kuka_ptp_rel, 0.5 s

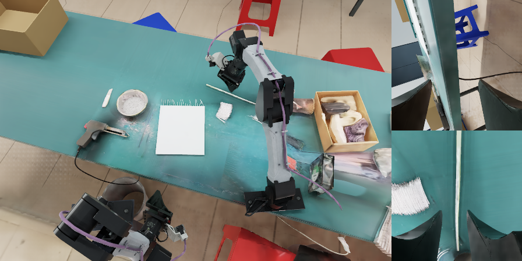R joints 8 140 129 -69 -15 -50, 488 -219 65, 14 28 -95, 87 -49 -2, 31. L joints -126 111 30 -25 -65 -18, 41 113 1, 80 -43 -41, -36 20 -91, 59. Camera -145 -23 902, 46 -2 -89, -7 -100 -1

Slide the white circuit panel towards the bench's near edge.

R: PTP_REL {A1 0.04, A2 0.14, A3 0.49, A4 -0.27, A5 -0.03, A6 -0.06}
R: GRIP(32.1)
L: GRIP(57.8)
